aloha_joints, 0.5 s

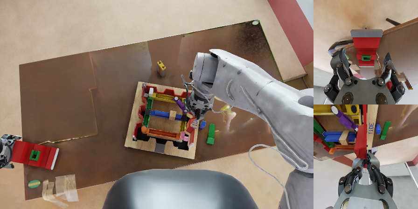R joints 41 -87 -65 -80 87 31 58, 399 -119 191, -27 3 -96, -13 -99 0, 3. L joints -61 -13 105 -85 -85 36 -20, 248 591 66, -1 -1 -100, 99 -15 -1, 104. Camera 190 16 1005, 28 1 -96, 4 -100 0
[-1.073, -0.228, 1.828, -1.476, -1.480, 0.623, -0.352, 0.86, 0.714, -1.512, -1.141, -1.394, 1.520, 0.544, 1.006, 0.02]

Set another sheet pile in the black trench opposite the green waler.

[-1.073, -0.228, 1.828, -1.476, -1.480, 0.623, -0.352, 0.87, 0.702, -1.512, -1.142, -1.390, 1.520, 0.541, 0.997, 0.00]
